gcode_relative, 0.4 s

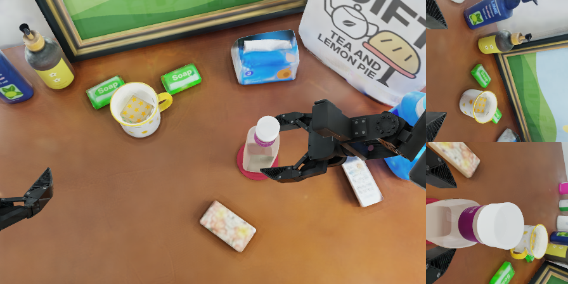R 404 -96 96, 13 76 -64, 99 -17 0, 82. L 369 321 208, 76 -24 -60, -29 -96 2, 107. Camera 158 19 878, 32 -2 -95, -6 -100 0

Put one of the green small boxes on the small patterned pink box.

T1 G91 G1 X-9.6 Y-57.7 Z49.9 A-0.2 B0.0 C0.2 S96.5
T2 G91 G1 X61.1 Y-17.3 Z-36.7 A4.2 B10.3 C-15.4 S84.1
